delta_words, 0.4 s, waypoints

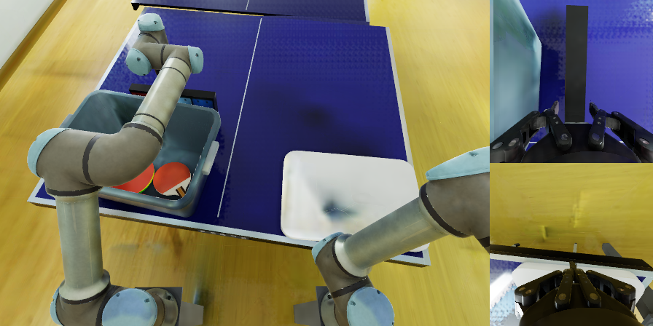R 691 936 365, -35 92 16, -12 13 -98, 1. L -299 806 792, 0 100 0, 16 0 99, 70. Camera 979, -1 87 50, 100 1 0

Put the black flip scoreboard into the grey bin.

R right 0 tipaway 0 close 1 L down 3 tipaway 0 open 1
